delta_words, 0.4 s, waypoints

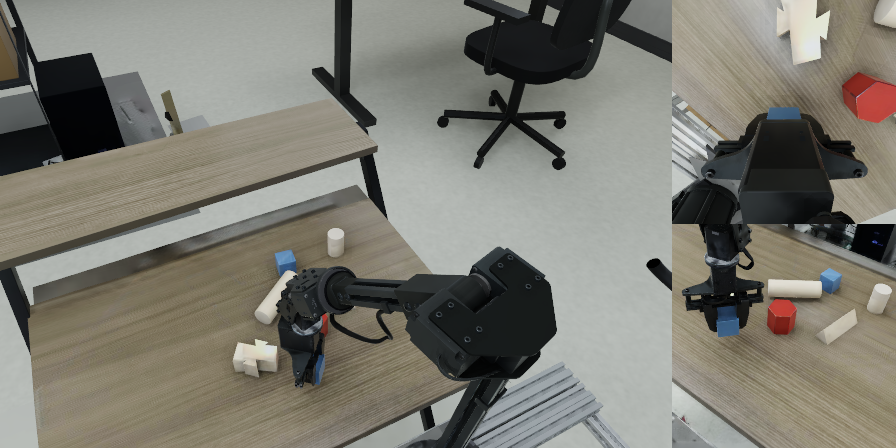R -30 614 376, 2 100 -2, 24 1 97, 30. Camera 668, 1 68 73, 100 -1 0

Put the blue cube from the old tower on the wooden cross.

R left 30 up 10 away 10 tipaway 0 close 6
